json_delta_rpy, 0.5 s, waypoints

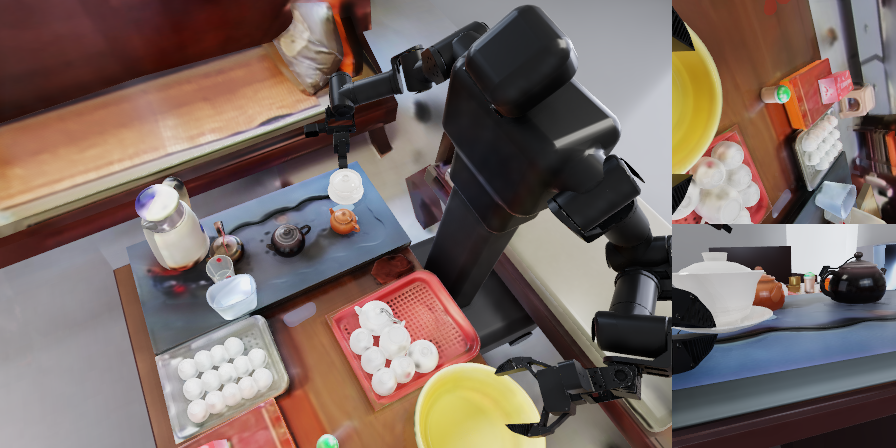R 227 -375 74, 32 89 -32, -11 -30 -95, 4. L 262 434 273, 76 -32 -57, -39 -92 -1, 94. Camera 636 484 1223, -22 -50 -83, -91 41 0

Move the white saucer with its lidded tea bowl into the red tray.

{"right": {"position": {"x": 4.9, "y": -0.4, "z": 44.8}, "rotation": {"roll": 0.6, "pitch": -0.7, "yaw": 1.7}, "grip": 0.00}}
